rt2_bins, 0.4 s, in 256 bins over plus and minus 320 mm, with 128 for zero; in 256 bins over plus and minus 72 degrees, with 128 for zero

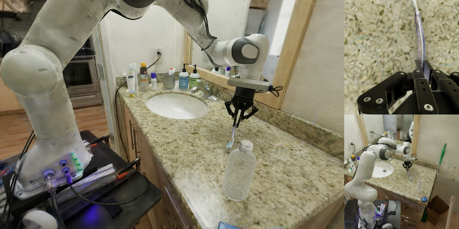R 535 -356 37, -34 -6 -94, -21 98 1, 11. Camera -97 -567 382, 67 60 -45, 67 -74 1

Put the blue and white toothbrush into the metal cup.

0 114 152 151 128 128 128 254
